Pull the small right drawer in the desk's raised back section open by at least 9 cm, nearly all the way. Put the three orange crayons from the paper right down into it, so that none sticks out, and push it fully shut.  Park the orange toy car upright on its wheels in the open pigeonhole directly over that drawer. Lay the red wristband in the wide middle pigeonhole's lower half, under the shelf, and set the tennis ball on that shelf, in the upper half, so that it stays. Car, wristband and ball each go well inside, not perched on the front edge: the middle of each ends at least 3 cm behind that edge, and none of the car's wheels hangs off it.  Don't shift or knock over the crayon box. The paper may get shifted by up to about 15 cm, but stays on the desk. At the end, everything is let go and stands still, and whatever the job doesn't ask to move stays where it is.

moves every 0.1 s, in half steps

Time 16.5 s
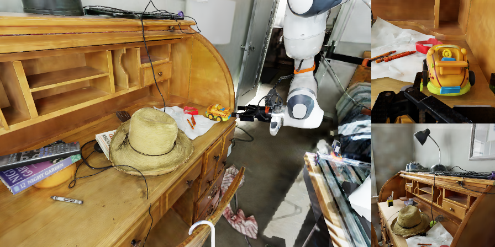C529 R561597461415518549550500587084e584477385

R498494499
R501494498
R501494498
R501494498
R501494498
R501494498
R501494498
R501496498
R501496498
hold
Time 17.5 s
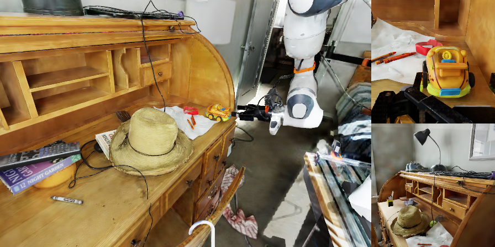C529 R561596461415517549550500587084e585477385

R501498496
R501500496
R501500496
hold
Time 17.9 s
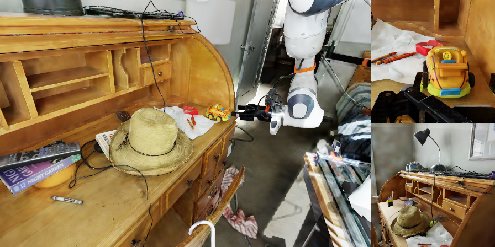C529 R561596461415517550550500586084e585477385

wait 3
R495508502501500503500
R490514505503498503500
R479524511504498506500
R470530519505498508500
R474532520506498506500
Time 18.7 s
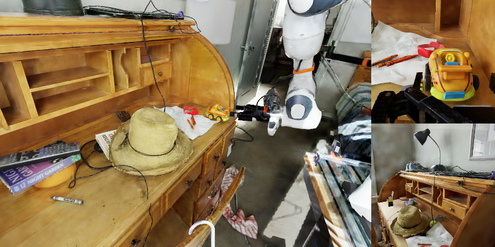C529 R559596461414515549550501587084e584477385

R474532525505498504500
R475528527
R475524527
R480522525
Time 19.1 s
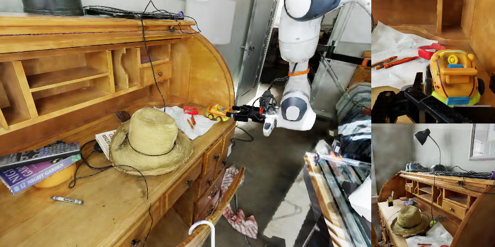C529 R556597462414514549549500587084e583480386

R482524521
R484524522
R481526523
R484528522
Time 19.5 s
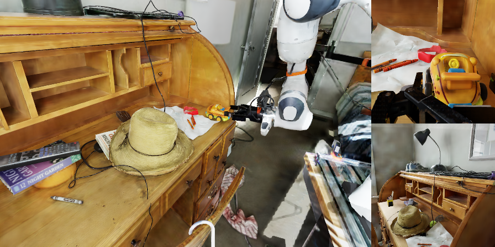C529 R553597464414512549549500587084e583480386

R484528520e503522514
R486528520e505522515
R491526518
R496524518
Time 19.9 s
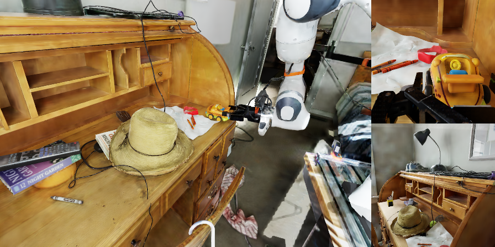C529 R551598465414513549549500587084e583481386

R497524514
R497524514
R498524512
R498524512
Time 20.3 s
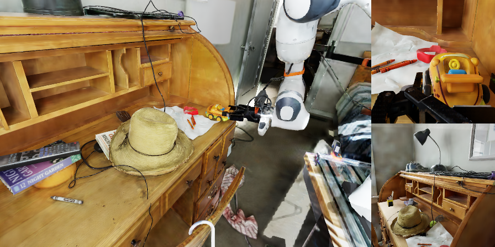C529 R551598465414513549549501587084e583481387

R498520512501500498460
R499516508500500500460
R498510506500500500460
R499504502502500501460
